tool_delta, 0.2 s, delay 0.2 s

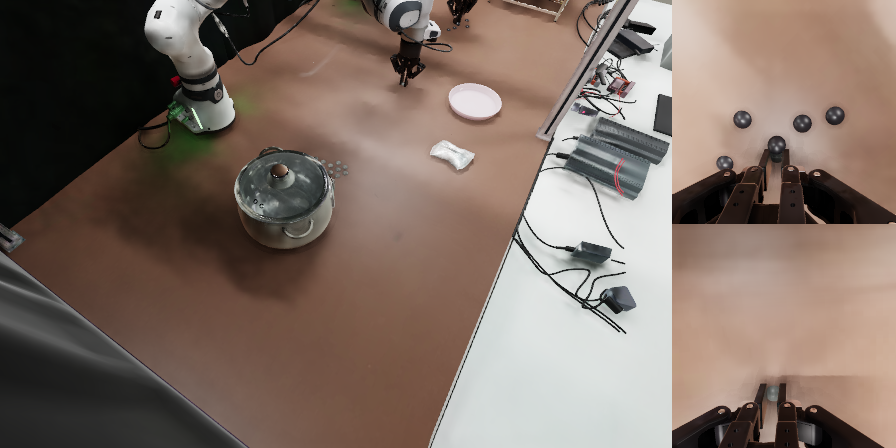R 259 842 1181, 0 100 0, 83 0 -56, 15. L 536 842 1615, 0 100 0, -97 0 -26, 14. Camera 855, 0 84 54, 100 0 0

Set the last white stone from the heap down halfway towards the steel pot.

R501499499501500500485 L497503497500500500486
